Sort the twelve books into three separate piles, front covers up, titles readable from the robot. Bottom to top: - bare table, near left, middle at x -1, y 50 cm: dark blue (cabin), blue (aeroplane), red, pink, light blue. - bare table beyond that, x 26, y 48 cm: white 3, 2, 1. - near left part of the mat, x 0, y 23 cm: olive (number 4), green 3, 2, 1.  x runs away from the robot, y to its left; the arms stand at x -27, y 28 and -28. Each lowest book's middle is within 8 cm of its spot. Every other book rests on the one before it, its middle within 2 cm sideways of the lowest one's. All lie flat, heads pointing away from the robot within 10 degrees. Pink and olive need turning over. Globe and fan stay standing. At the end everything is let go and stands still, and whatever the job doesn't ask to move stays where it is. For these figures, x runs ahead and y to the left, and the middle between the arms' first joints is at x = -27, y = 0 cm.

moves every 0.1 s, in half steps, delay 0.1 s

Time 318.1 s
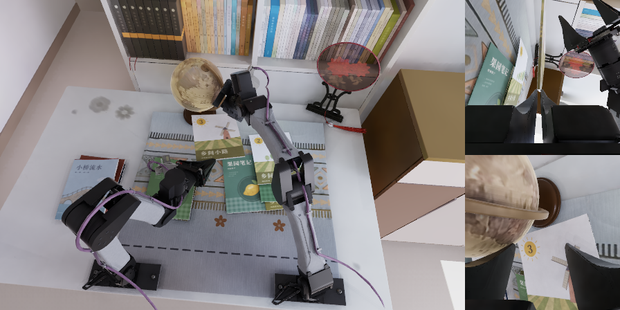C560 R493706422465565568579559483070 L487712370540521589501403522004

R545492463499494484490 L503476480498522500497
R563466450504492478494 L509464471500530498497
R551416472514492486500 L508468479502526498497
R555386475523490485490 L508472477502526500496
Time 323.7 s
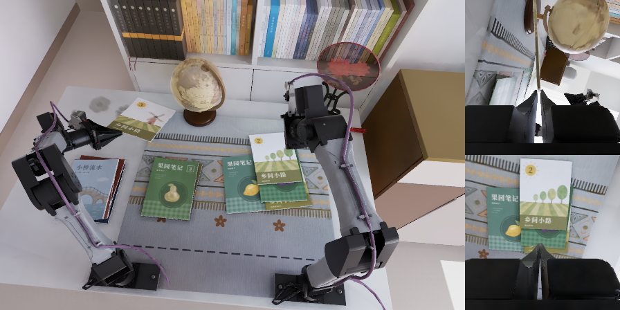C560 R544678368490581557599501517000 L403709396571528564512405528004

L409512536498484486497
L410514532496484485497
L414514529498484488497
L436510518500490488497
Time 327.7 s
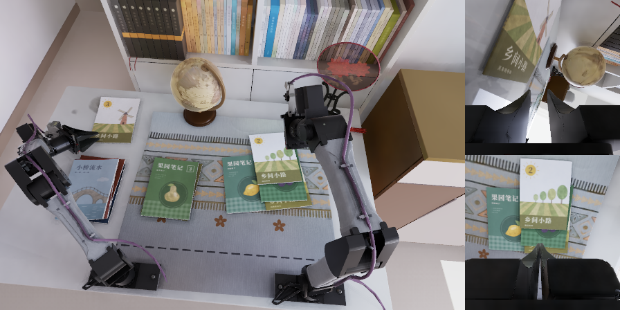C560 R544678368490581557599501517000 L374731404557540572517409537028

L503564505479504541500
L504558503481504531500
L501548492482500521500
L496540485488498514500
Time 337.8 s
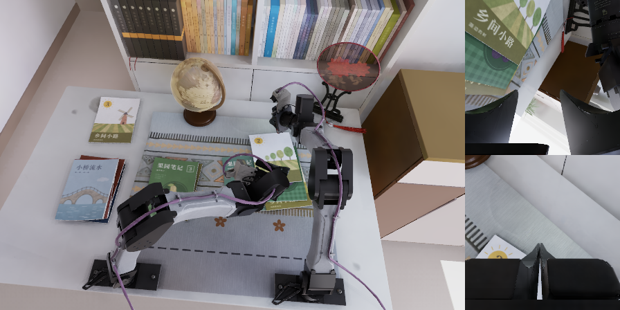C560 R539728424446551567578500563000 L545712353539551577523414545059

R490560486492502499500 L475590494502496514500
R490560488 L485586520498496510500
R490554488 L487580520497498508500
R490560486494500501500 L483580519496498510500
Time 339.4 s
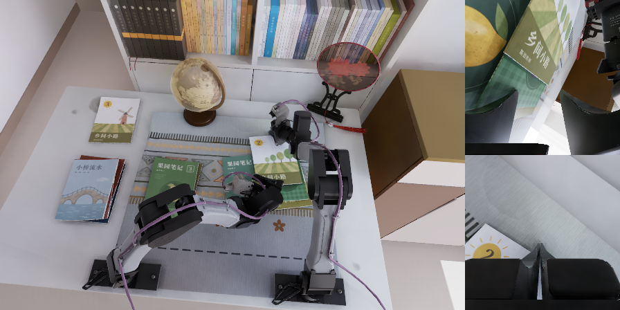C560 R539738418447547570579497562000 L544732355536552578526414545059

R498546441482500499500 L498516502
R497546443482500501500 L498516502
R494546448482498501500 L498516502
R494548452482498501500 L498516502
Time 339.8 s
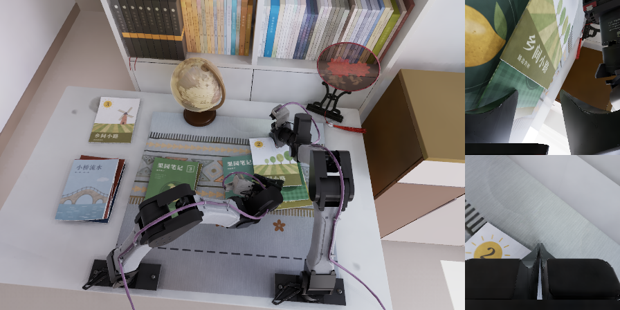C560 R539737416447547571579497562000 L544732355536551578525414545059

R493548454482498499500 L498516502
R493548454482498499500 L498516502
R493548454482498501500 L498516502
R493548454482498501500 L498516502
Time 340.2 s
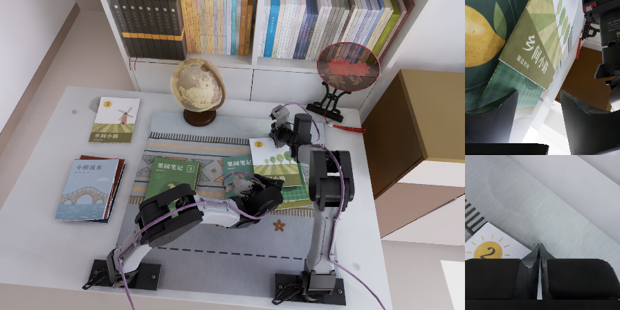C560 R539737416447547571579496562000 L544732355536551578525414545059

R493548454480498501500 L498514502
R493548454480498501500 L496514499
R495544457482498501500 L496514501
R494544452482498501500 L497512495
R494544448482498501500 L500510490
R495546444482498501500 L501506484499502506500
R495546444482498501500 L501504480499502508500
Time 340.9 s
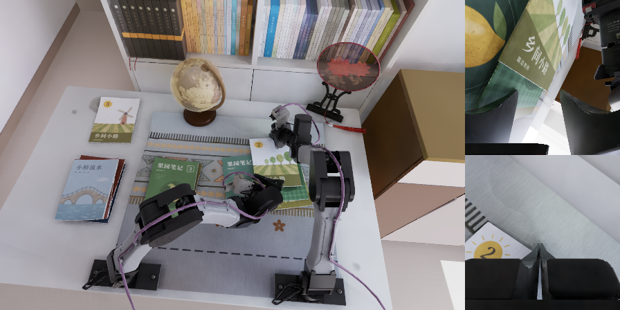C560 R539737415447546571579496562000 L544732355537551578525414545059

R497546447482498501500 L501502480499502506500
R496546449482498501500 L501504482
R497546447482498501500 L501506484
R496546449480498501500 L499508484
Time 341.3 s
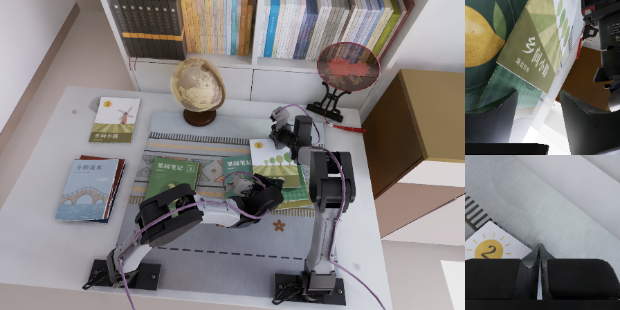C560 R539737414447546571579496562000 L544732355536552578526414545059

R496546451480498501500 L499508484
R496546453482498501500 L499508484
R496546453482498501500 L499508484
R496546453480498501500 L499508484
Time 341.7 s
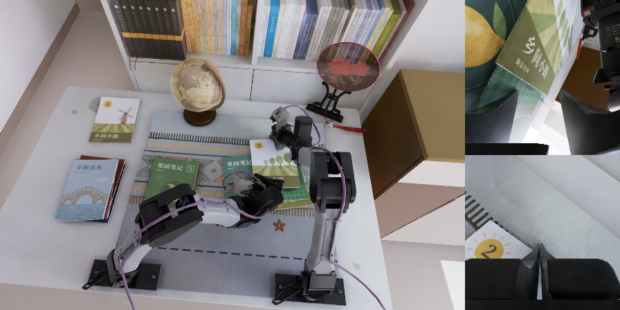C560 R539737413447546571579496562000 L544732355536552578526414545059

R495546455480498501500 L498506486
R495546455482498501500 L500506486
R495546455482498501500 L500506488
R495546455480498501500 L500506488
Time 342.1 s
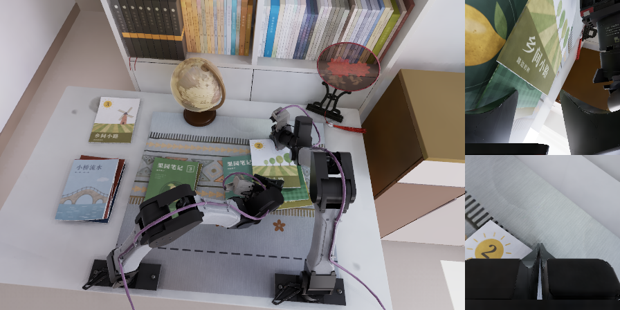C560 R539737413447546571579496562000 L544732355535551578526414545059

R495546455480498501500 L500506488
R495546455480498501500 L502506490
R495546455482498501500 L502506490
R495546455482498501500 L502506490
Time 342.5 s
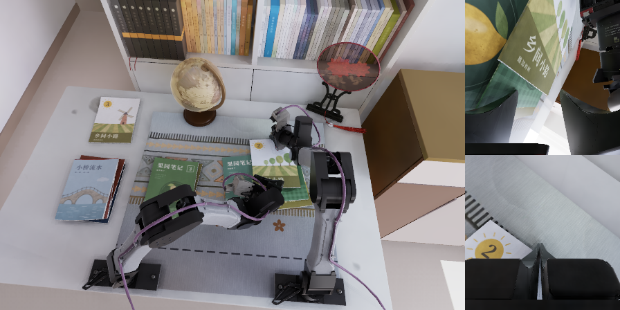C560 R539737413447546571579496562000 L544732355534551579526414544059

R495546455480498501500 L503506517496500497500
R495546455480498501500 L505506543495498495500
R495546455482498501500 L511504557493498493500
R495546455482498501500 L515504567494496489500
R495546455480498501500 L511492558502496486500
R495546455480498501500 L502482549510494486500
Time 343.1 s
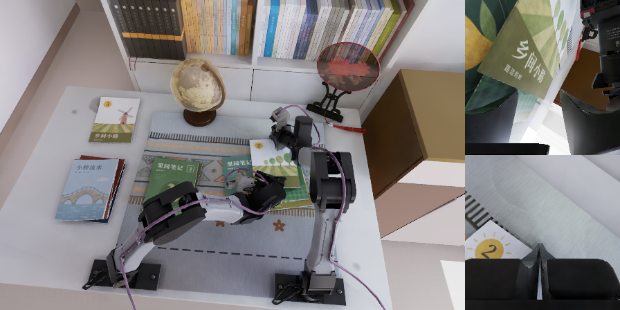C560 R539737413447546571579496562000 L547732359536552577523415547059

R495546455482498501500 L496476538519494485490
R495546455482498501500 L493468533523492482489
R495546455480498501500 L488464535526490480477
R495546455480498501500 L488456535528488476483
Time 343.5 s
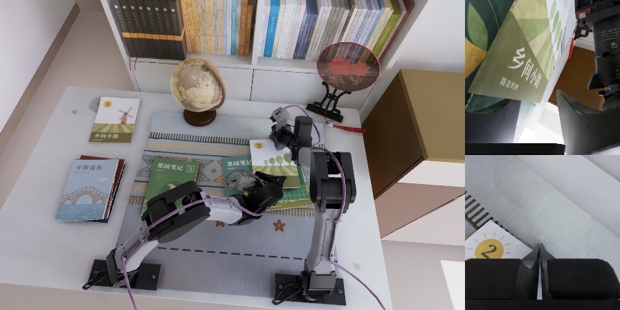C560 R539737413447546571579496562000 L547732360541543581517410539042

R495546455482498501500 L490458535528488476474
R495546455482498501500 L490462535526486478482
R495542457480498501500 L491468533521486483474
R494536461480498501500 L490468535517488483483
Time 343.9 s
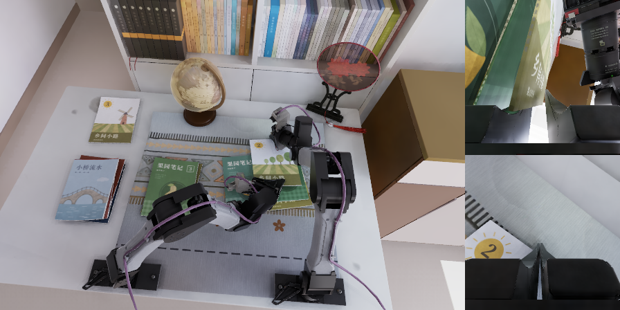C560 R540737414447546571579496562000 L548732361543530585507405530008

R494526465480498501500 L490464535512490486493
R492514472484498501500 L489476533508492491494
R492486474484498501520 L489466533504492490494
R492456476486498500520 L489456533504490488494
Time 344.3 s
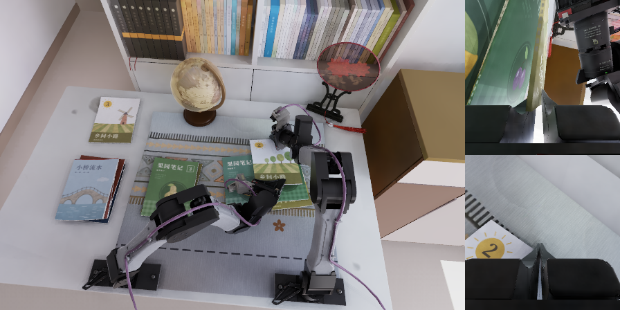C560 R540736412447551568579500562012 L548730361543526587504404527006

R491446478490498500515 L489452533502490488494
R489430490500498502514 L487440532502490488494
R490410500506498501513 L489424531504490487494
R491388507508498501520 L489414531504490487494
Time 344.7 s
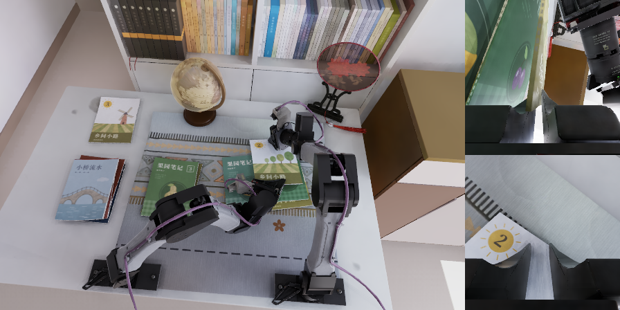C560 R540735408447557563579505561032 L548729361543527586505404528006

R491368515514498502513 L489408529507490485494
R491378521518498501508 L491410531507490483494
R491376519518498501513 L488402522509492483494
R490380513514498502513 L487386516511492484495
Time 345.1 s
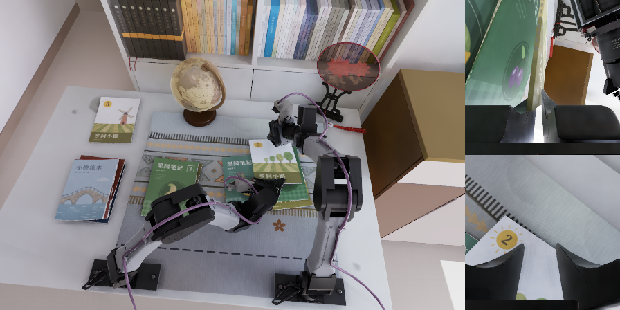C560 R540725409447557563579505561050 L547727361542529586507404529006

R490372511514498502520 L486372510515492484495
R490358513518498501513 L487368504516494486495
R490376513520498501507 L489390508514494486500
R492402513518498501500 L496396512513494482500
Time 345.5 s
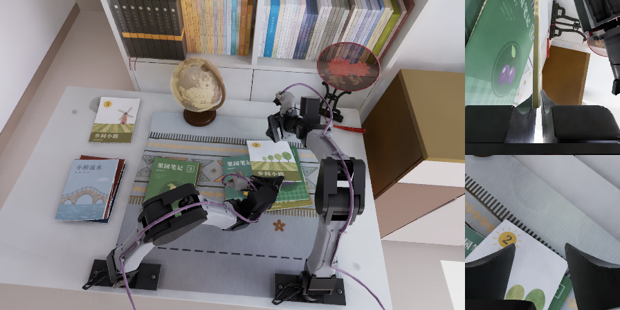C560 R540714410447557563579505561070 L545722360541529587510404527004

R493430507514498502500 L499398516513494480500
R491446503512498502500 L499398516512492478496
R489446502512498502500 L499396516512492478496
R489446502510498502500 L499396516512492478496
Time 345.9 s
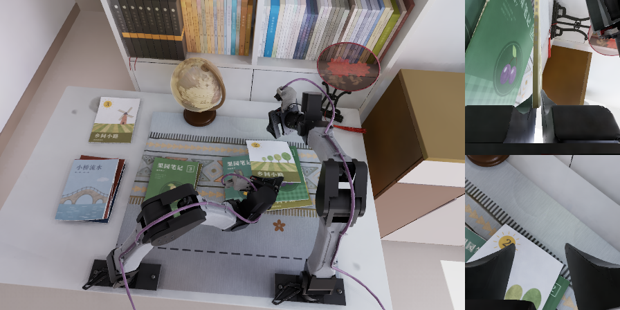C560 R540712410447556564579504561070 L545721360540529587511404527004

R493450503510498502500 L499406516511494480496
R493460503508498501500 L502428512509496483496
R494476501 L503460509506498489496
R494494499 L503484507
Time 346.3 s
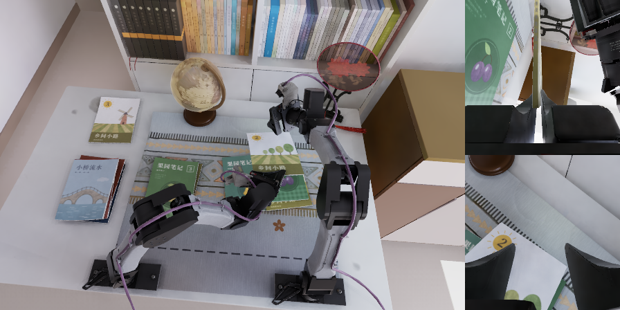C560 R540705411447553566579501562070 L545710361540522589502403523004

R496504497 L503492505
R496506497 L504494503
R498504500 L504494503
R498504500 L504494503
